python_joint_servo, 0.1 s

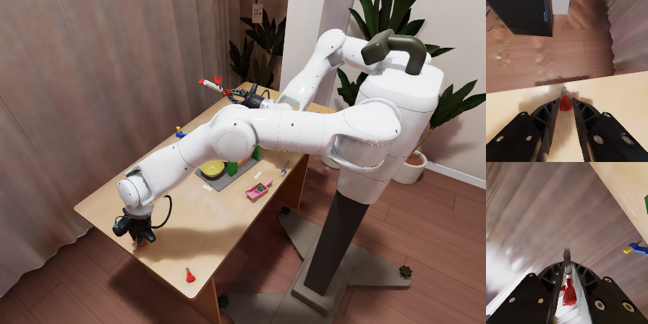R joints -3 -63 -35 -104 -113 -8 84, 561 -40 283, 100 5 7, 1 74 -68, 10. L joints -4 -61 100 -43 118 22 29, 502 542 43, 18 21 -96, 98 -12 16, 24. Camera -54 745 856, 41 -59 -69, -82 -57 0
right.servo_j([-0.054, -1.102, -0.603, -1.816, -1.972, -0.144, 1.461])
right.gripper.move(0.010)
left.servo_j([-0.069, -1.065, 1.748, -0.743, 2.059, 0.378, 0.513])
left.gripper.move(0.024)

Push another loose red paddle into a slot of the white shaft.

right.gripper.move(0.000)
left.servo_j([-0.008, -1.060, 1.730, -0.673, 2.043, 0.388, 0.527])
